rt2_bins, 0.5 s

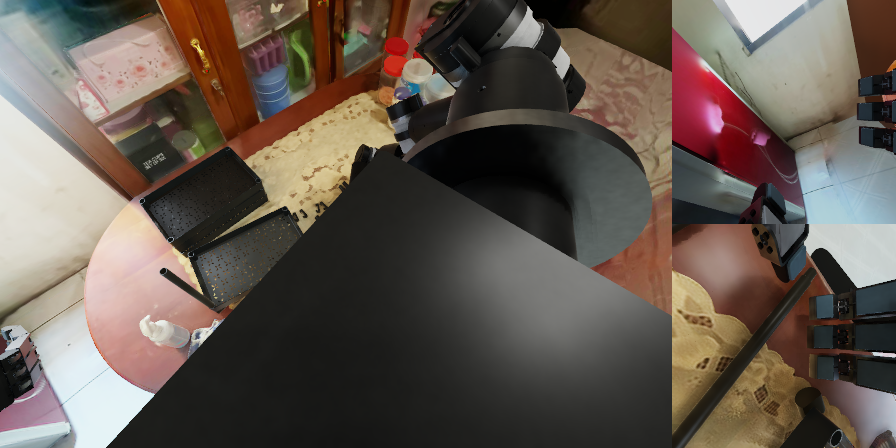R 178 -373 38, -2 -4 -100, -15 -99 4, 31, tips -111 -66 130, -102 -103 130, -77 -121 128, -54 -139 121. L 606 419 183, 78 54 -33, 52 -84 -14, 114, tips -111 42 144, -162 175 129, -136 197 129, -109 215 122. Base. Head -52 62. Camera 19 -49 910, 29 -37 -88, -79 -62 0

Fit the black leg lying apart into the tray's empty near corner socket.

0 132 128 127 128 128 128 187 128 128 128 128 128 128 128 128 128 128 128 128 128 128 128 128 128 128 0 128 128 128 128 128 128 128 128 128 128 128 128 128 128 128 128 128
